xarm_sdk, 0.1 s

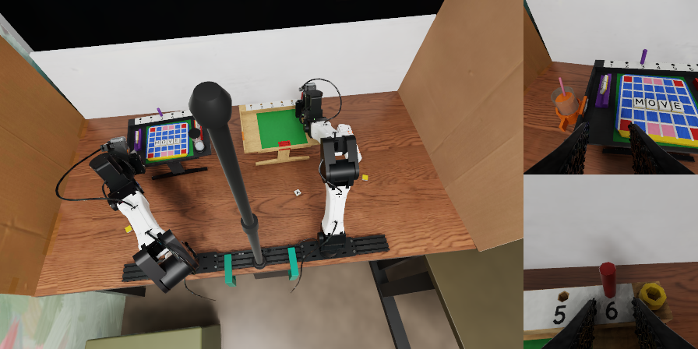R 595 -255 175, 91 -4 -41, -3 -100 1, 30. L 341 407 273, 91 17 -37, 16 -99 -5, 31. Camera -194 -10 1011, 48 -3 -88, -10 -99 -2
right.set_servo_cartesian([595.4, -255.1, 175.4, 178.1, -65.6, -0.2])
right.set_gripper_position(264)
left.set_servo_cartesian([341.3, 406.8, 273.0, -172.5, -67.9, 2.4])
left.set_gripper_position(276)

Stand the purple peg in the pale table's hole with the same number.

right.set_servo_cartesian([550.7, -278.0, 231.0, 177.1, -67.9, 0.8])
right.set_gripper_position(272)
left.set_servo_cartesian([415.1, 411.0, 278.7, -172.6, -70.9, 5.1])
left.set_gripper_position(286)
